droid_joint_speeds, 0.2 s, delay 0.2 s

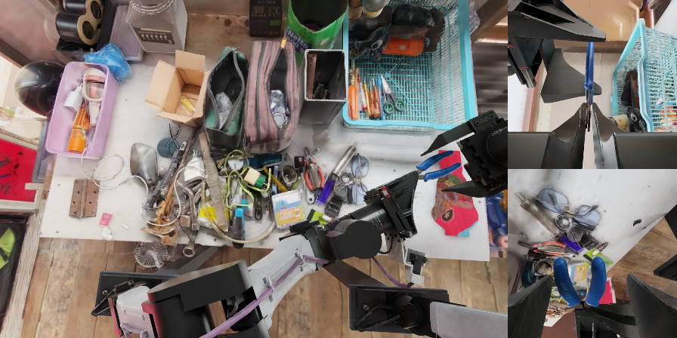R joints -8 102 93 -83 0 56, 301 -311 217, -3 0 -100, -89 -45 2, 74. L joints -68 131 75 57 -5 89, 277 -255 218, 45 -89 2, -1 -3 -100, 6. Camera 197 41 706, 18 2 -98, 5 -100 -2

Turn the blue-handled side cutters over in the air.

[0.00, 0.00, 0.00, 0.00, 0.00, 0.00, 0.15, 0.00, 0.01, 0.01, 0.00, 0.00, 0.00, 1.00]
